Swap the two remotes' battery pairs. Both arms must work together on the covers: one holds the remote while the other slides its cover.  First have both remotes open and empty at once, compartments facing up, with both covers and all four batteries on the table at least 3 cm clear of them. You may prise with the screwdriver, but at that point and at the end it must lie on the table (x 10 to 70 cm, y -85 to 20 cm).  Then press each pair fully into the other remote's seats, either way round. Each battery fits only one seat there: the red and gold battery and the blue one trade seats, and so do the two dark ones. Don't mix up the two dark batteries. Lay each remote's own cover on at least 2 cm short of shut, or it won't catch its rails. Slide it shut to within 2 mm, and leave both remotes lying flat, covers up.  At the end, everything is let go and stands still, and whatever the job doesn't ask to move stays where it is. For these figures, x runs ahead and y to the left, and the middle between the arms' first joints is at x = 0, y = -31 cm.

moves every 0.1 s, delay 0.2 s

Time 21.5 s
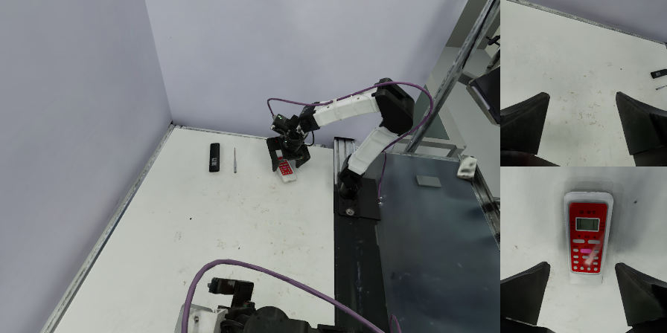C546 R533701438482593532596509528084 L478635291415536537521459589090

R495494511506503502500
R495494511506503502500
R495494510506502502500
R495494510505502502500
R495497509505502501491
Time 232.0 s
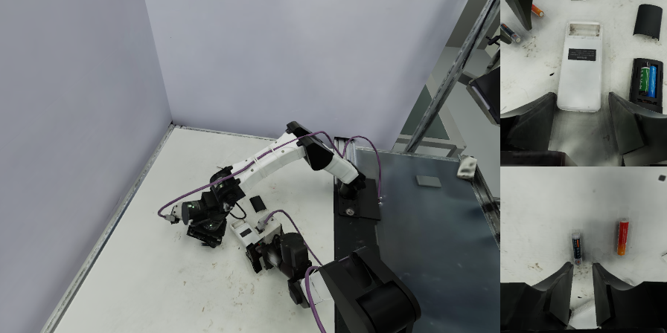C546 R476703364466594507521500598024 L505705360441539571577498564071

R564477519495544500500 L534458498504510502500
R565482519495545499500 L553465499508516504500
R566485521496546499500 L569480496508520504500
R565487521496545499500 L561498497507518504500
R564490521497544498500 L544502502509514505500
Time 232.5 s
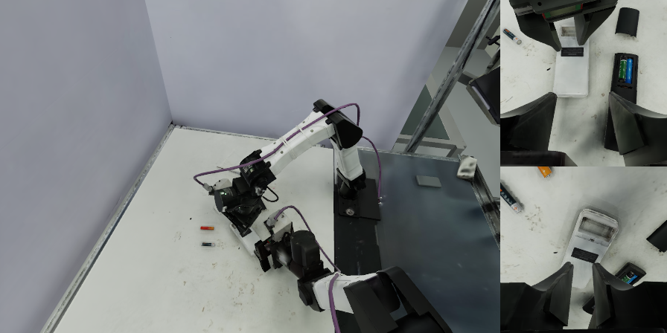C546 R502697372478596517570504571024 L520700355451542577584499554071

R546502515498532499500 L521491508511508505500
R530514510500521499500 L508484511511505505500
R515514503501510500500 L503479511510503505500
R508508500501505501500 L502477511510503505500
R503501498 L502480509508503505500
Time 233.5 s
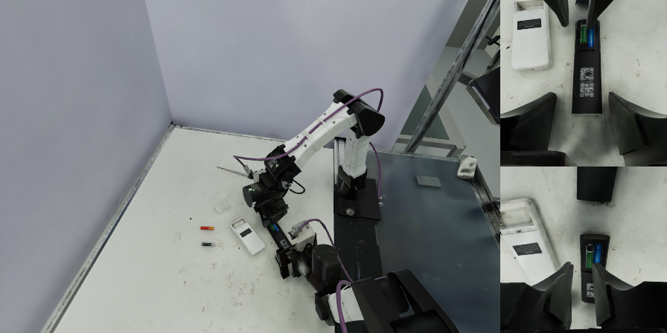C546 R515700376485597520591505541024 L528703354457539582588498547071

R507500501502498499500 L502484507506502504500
R507500501502498499500 L502484507506502504500
R507500501502498499500 L502484507506502504500
R507500501502498499500 L502485506506502504500
R507500501502498499500 L502486506506502503500
R506500501502498499500 L502486505506502503500
R505499501 L502487505505502503500
R503498502 L502488504504502503500
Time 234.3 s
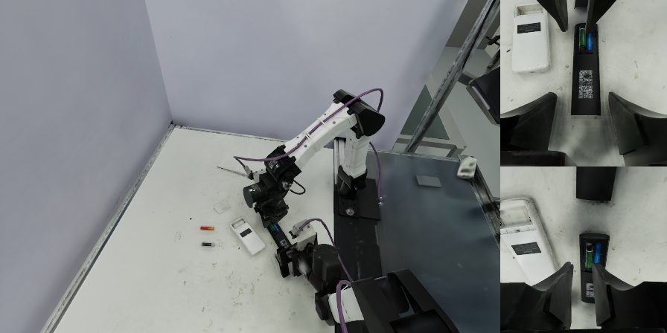C546 R516700376485597520591505542024 L528702355458537583589498546071

R502498503 L502489504504502503500
R502498503 L502489504504502503500
R502498503 L502489504504501502500
R502498503 L502489504504501502500
R502498503 L502489504504501502500
R502498503 L502489504504502502500
R502498503 L502489504504502502500
R501498502 L502489504504502502500
R501497501 L501489503504501502500
R501497501 L501489503504501502500
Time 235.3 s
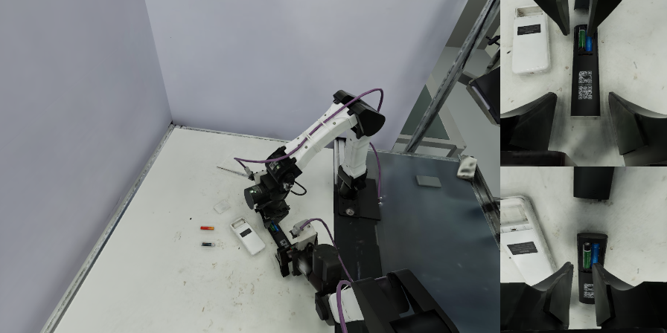C546 R516701376486597521591504542024 L528702355458537583589498546071

R501498500 L501490503504501502500
R500498500 L502494503503501502500
R500498500 L502497503502501501500
L502499502
L501503501499501501500
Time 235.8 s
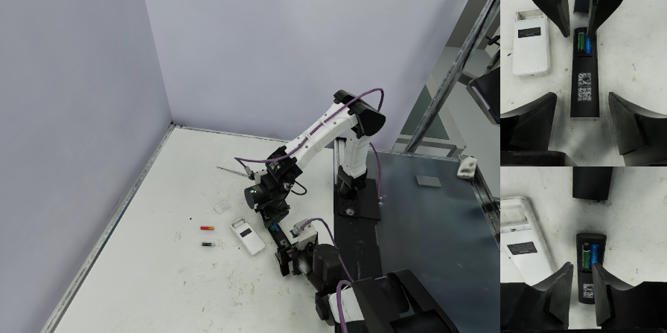C546 R516700376485597522591504542024 L528701356458535584589498546071

L501507501
L501508501498501500500
L502510501497501500500
L502508501
L502507502
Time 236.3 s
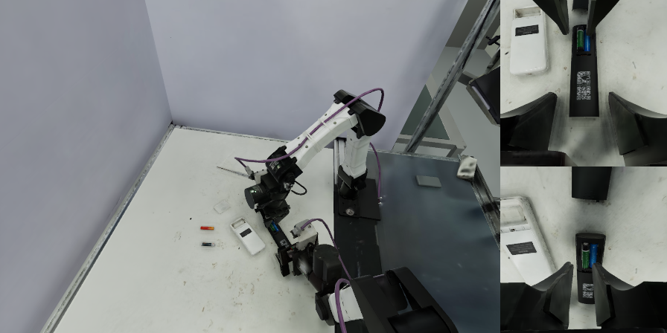C546 R516700376486597522591504542024 L528703356458537583589499545071

L502509501497500500500
L501508501
L501506502
L500508501498500500500
L500500500500500500500
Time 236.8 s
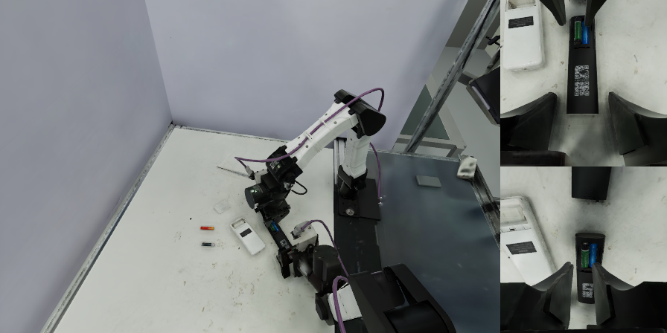C546 R516700377486597522590504543024 L529705355459539583589499545071

L500500500
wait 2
L501507495497500499500
L502512492494500499500
L502516489493500498500
L503520487491500498500
L503522485490500498500
L504525484489500498500
L504527482488500497500
L504529481487500497500
L505532479486500497500
L505533478485500497500
L505532479486500497460
L505532479486500497460
L505532479486500497460
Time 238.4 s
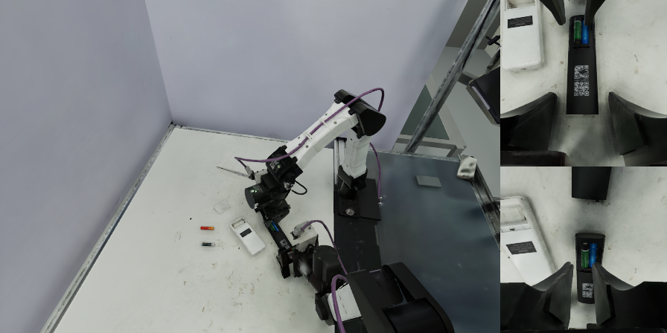C546 R516700377486597522590504543024 L529705355459538583589499545062

L505532479485500497480
L505532478485500497480
L505531479486500497480
L504530480486500497490
L504530480486500497490
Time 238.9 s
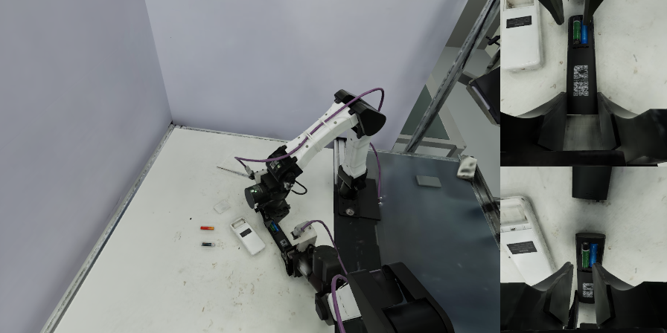C546 R516700376486597522590504543024 L529705355459538583590499544040

L504530480486500497490
L504530480486500497490
L504530480486500497490
L504530480487500497490
L504530480487500497490
L504530480487500497490
R501503500 L504530480487500497490
R502506501501500498500 L504530480487500497490
R502508501 L504530480487500497490
R503510501502500497500 L504530480487500497490
R504513502502500496500 L504530480487500497490
R504515502502500495500 L504530480487500497490
R505518503503500494500 L504530480487500497490
R506520503503500494500 L504530480487500497490
R506519503503500494500 L504530480487500497490
R506518503503500494500 L504530480487500497490
R506519503503500494500 L504530480487500497490
R506520503503500494500 L504530480487500497490
R506520503503500493500 L504530480486500497490
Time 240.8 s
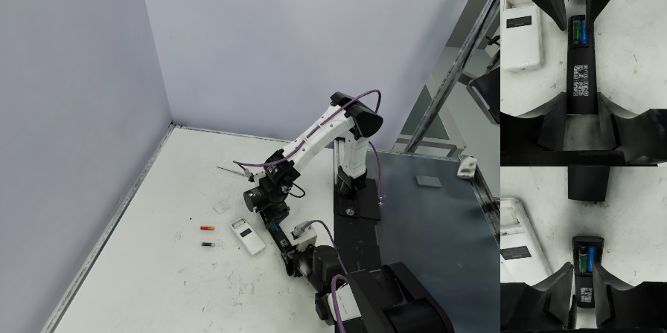C546 R517703377489597524590500543024 L529705355459538583590499544040

R506520503503500494500 L504530480486500497490
R506519503503500494500 L504530480486500497490
R500500500500500500500 L504530480487500497490
L504530480486500497490
L504530480486500497490
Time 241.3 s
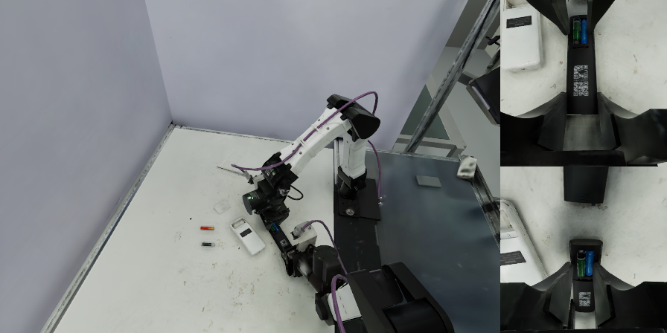C546 R517705377491597525590497543024 L529705355459538583590499544040

L504530480486500497490
R500501500500500500476 L504530480486500497490
R500501500500500500476 L504530480486500497490
R500501500500500500485 L504530480486500497490
R500502500500500500492 L504530480486500497490
R500502500500500500492 L504530480487500497490
R500502500500500500492 L504530480486500497490
